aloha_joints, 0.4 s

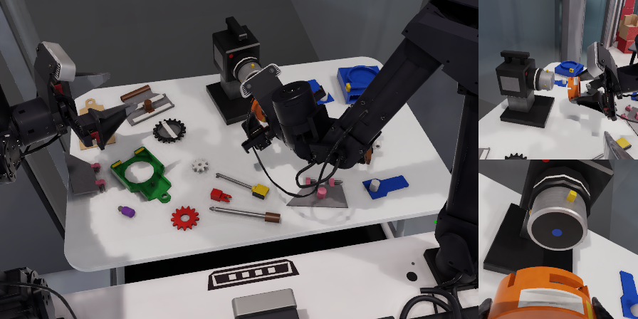R joints 43 101 30 46 32 -10, 357 -101 93, 91 11 -41, 27 -89 37, 62. L joints 6 74 24 40 67 12, 305 165 216, 44 -89 -9, -90 -44 1, 88. Camera -271 78 698, 64 -12 -76, -19 -98 0
[0.105, 1.294, 0.427, 0.700, 1.172, 0.211, 1.00, 0.757, 1.766, 0.528, 0.799, 0.566, -0.170, 0.70]

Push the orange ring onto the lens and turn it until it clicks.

[0.105, 1.294, 0.427, 0.700, 1.172, 0.211, 1.00, 0.787, 1.912, 0.543, 1.104, 0.695, -0.563, 0.57]
